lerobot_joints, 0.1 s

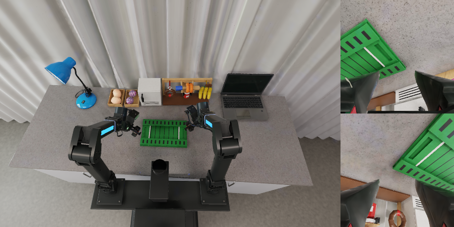R joints 6 103 52 -17 -10 -23, 365 -184 118, 34 20 -92, -51 86 -1, 58. L joints -7 97 45 -15 9 24, 335 181 121, 35 -20 -92, 54 84 2, 59. Camera -133 -39 1094, 50 0 -86, 0 -100 0
{"right_j1.pos": 6.1, "right_j2.pos": 103.3, "right_j3.pos": 52.3, "right_j4.pos": -16.8, "right_j5.pos": -9.7, "right_j6.pos": -22.5, "right_grip.pos": 69, "left_j1.pos": -6.9, "left_j2.pos": 97.3, "left_j3.pos": 45.2, "left_j4.pos": -15.3, "left_j5.pos": 8.8, "left_j6.pos": 24.3, "left_grip.pos": 70}

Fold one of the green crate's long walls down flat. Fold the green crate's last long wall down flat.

{"right_j1.pos": -2.9, "right_j2.pos": 94.9, "right_j3.pos": 47.5, "right_j4.pos": -18.9, "right_j5.pos": -10.5, "right_j6.pos": -21.8, "right_grip.pos": 72, "left_j1.pos": 2.2, "left_j2.pos": 95.3, "left_j3.pos": 48.2, "left_j4.pos": -19.4, "left_j5.pos": 10.0, "left_j6.pos": 23.1, "left_grip.pos": 72}
